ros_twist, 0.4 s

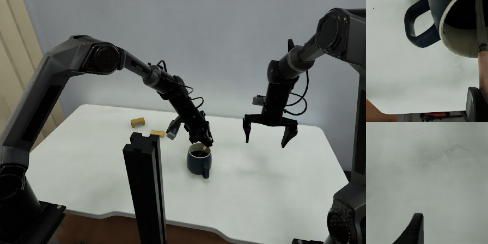R 357 -228 166, -4 -1 -100, -5 -100 1, 99. L 359 -55 134, -1 -54 -84, 100 -7 3, 11. Camera -228 -75 622, 81 14 -57, 17 -98 0

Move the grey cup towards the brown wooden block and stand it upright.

right_twist: {linear: {x: 0.000, y: 0.000, z: 0.000}, angular: {x: 0.00, y: 0.00, z: 0.00}}
right_gripper: {position: 0.100}
left_twist: {linear: {x: -0.012, y: -0.021, z: -0.011}, angular: {x: 0.17, y: -0.04, z: -0.02}}
left_gripper: {position: 0.005}
